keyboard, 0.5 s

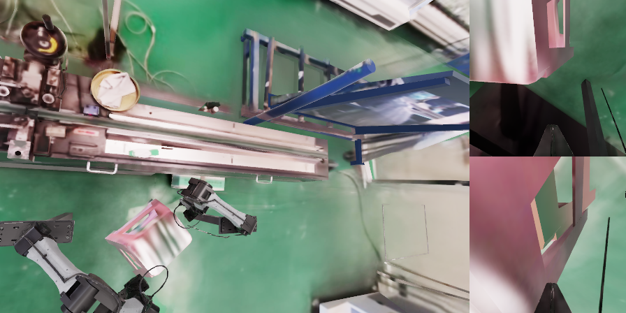R 447 1445 -112, -16 90 -39, 78 36 51, 0. L 144 1197 -355, 8 99 15, -79 15 -59, 0. Camera 1100, 47 87 17, 88 -47 0

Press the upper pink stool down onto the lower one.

R> d2 f13 s2 L> a1
